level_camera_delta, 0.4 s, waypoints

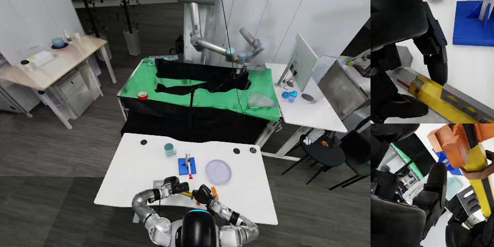R 129 1049 330, 12 84 53, -96 -3 28, 46, tips -11 56 132, -10 111 130, -48 45 62. L -23 1081 359, 27 92 -29, -24 -22 -94, 27, tips 5 -72 131, 6 -104 130, -40 -46 63. Camera 1163, 2 75 66, 100 -2 0

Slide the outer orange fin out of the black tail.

R501520518503501502498t500500500i500499500 L500500500500500500473t500500500i500500500
